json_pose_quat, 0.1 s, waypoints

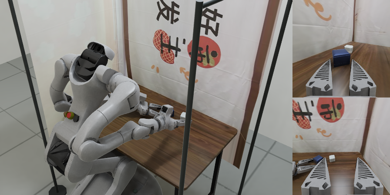R 341 -268 173, 93 -1 -36, -2 -100 0, 119. L 478 -48 17, 60 -74 -31, -78 -63 0, 82. Camera -836 -997 1244, 63 53 -56, 64 -77 0
{"right": {"position": [0.341, -0.268, 0.173], "rotation": [0.004, 0.823, -0.007, 0.567], "gripper": 0.119}, "left": {"position": [0.478, -0.048, 0.017], "rotation": [0.250, 0.730, -0.349, 0.531], "gripper": 0.082}}

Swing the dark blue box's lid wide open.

{"left": {"rotation": [0.249, 0.729, -0.350, 0.533], "gripper": 0.084}}
